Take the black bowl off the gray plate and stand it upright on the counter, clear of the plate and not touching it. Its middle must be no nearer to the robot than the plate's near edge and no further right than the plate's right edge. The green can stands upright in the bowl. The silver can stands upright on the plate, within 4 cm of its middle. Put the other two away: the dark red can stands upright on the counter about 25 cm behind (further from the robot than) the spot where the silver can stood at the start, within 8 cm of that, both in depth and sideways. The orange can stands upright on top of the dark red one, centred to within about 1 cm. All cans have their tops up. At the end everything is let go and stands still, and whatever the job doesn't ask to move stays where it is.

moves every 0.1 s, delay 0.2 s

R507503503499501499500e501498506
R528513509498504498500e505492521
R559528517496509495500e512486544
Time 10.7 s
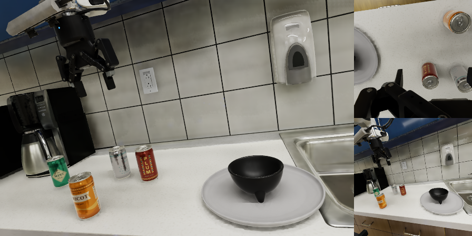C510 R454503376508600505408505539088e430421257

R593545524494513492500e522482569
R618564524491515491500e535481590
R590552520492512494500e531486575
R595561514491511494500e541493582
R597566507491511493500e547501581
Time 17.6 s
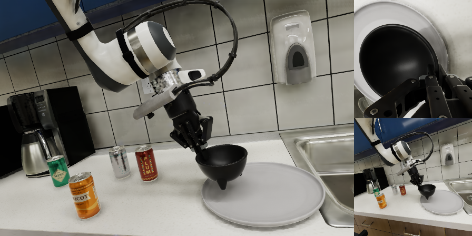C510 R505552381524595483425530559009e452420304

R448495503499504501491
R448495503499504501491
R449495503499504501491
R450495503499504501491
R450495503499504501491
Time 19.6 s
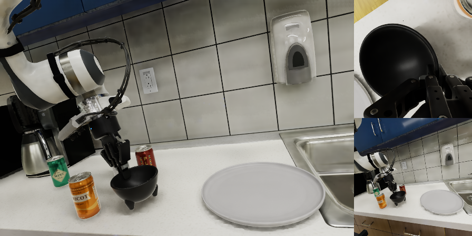C510 R455559387522595480430530564009e444420308

R497508507
R498508507
R498508507
R499506507
R499504507
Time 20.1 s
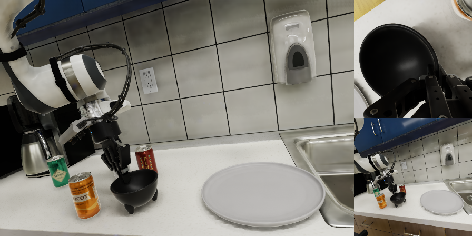C510 R454562387522595479430530564009e444421310

R499503507
R498503507
R498503506
R498503505
R499503503
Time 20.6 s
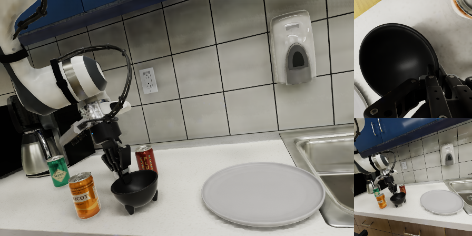C510 R454562388522595480430530564009e444421311

R499502501
hold
hold
hold
R500501499500500500535
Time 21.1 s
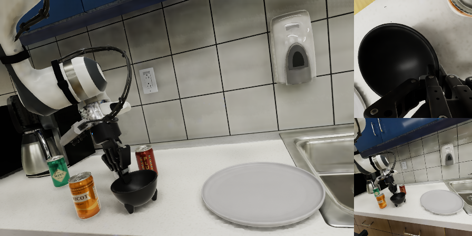C510 R454562389522595480430530564009e444422312

R500501499500500500535
R500500499500500500534
R502498499500500500524
R500484502500500500515
R497472505500500500505
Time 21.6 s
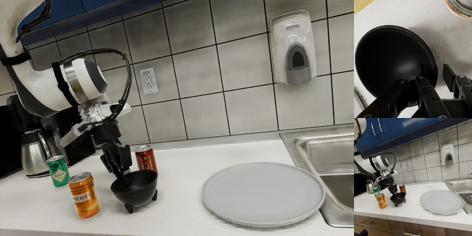C510 R453564389522596480430529565034e445422313

R488458509500497500500
R480448510499495501500
R470452512499491503540
R463461513499488504540
R458473513499485505540
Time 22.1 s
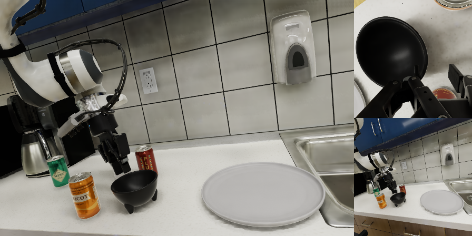C510 R451556394522596483428528564046e443421310

R456482513498484506531
R456485514497483506521
R456486516497482507512
R456486517497482507500
R456487518497481507500
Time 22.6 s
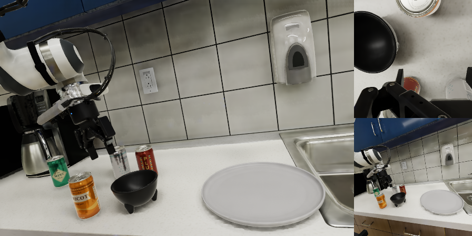C510 R437547402520597490417523551087e440420308

R456486518497481507500
R456486518497480507500
R455485518497480507500
R455485518498480507500
R455486518497480507500
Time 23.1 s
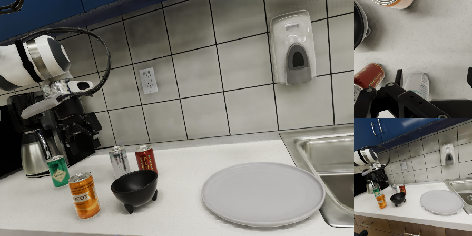C510 R421543410515599495406516530088e439422312

R455487518497480507500
R455489519497480506500
R454491519497481506500
R454494519497481506500
R454497519497482506500
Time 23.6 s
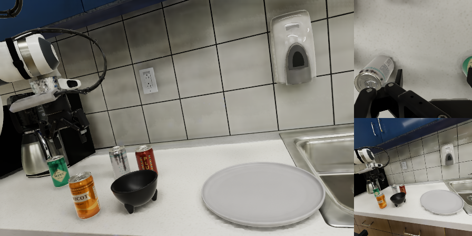C510 R405539420509600501401508505088e438424317

R467499513497487504500
R470502511497488504500
R474504510497489503500
R474504510497489503500
R478503508497491502500
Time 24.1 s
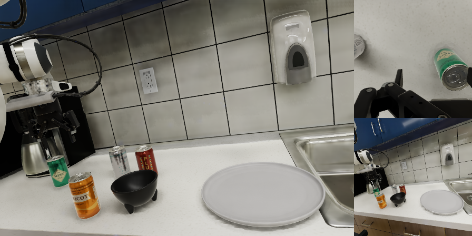C510 R393539426503600502401503490088e437428324

R481504506498493501500
R484504504498494500500
R487503503498495499500
R488502503498495499500
R489502503499495499500
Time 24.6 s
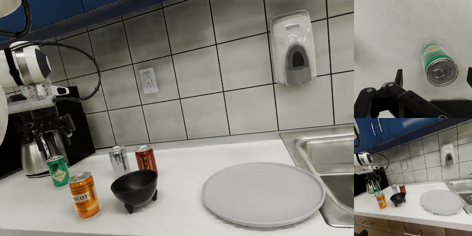C510 R387541429500600501401500485088e436431329

R490502503499496499500
R490502503499496499500
R492501502499496499500
R494500501499496498500
R496499499499497498500
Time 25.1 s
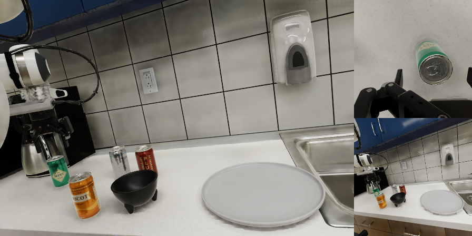C510 R383543431499600501402499483088e436433331

R497498498499497498500
R498498498498497498500
R498498497499497498500
R499498497498497498500
R500499498
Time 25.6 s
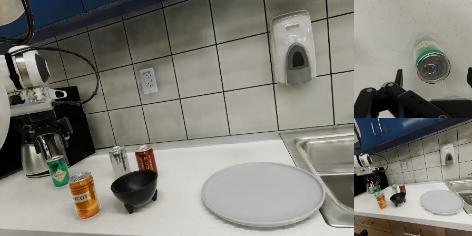C510 R382543431499600501402499481088e435433332

R502499499
R503500501
R502501501
hold
hold
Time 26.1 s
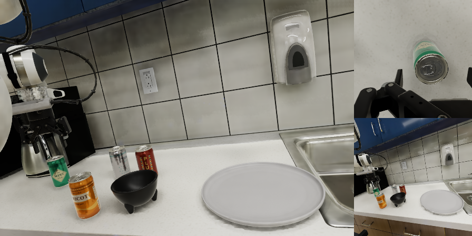C510 R382543431501600500402501479088e434434332

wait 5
R499508502
R498518506
R497525506
R497528507
R497526508
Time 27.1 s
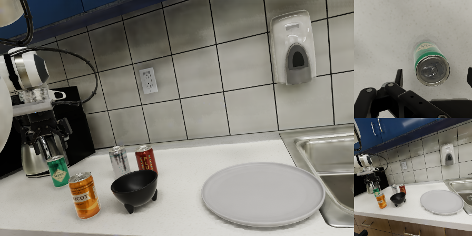C510 R382546431501600498402501479088e434435334

R497520508503501501500
R497515507503502501500
R497512507503502501500
R497511506503502501500
R497511506503502500500
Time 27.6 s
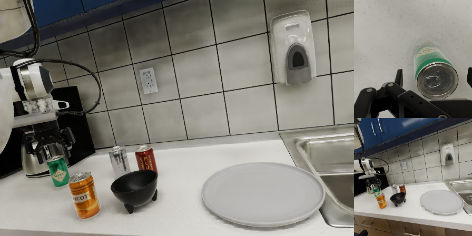C510 R382554431501600497402500478088e434438337

R498511506503502500500
R498511505504502500500
R497508505504502501500
R498506505503501501500
R498503504503501501500
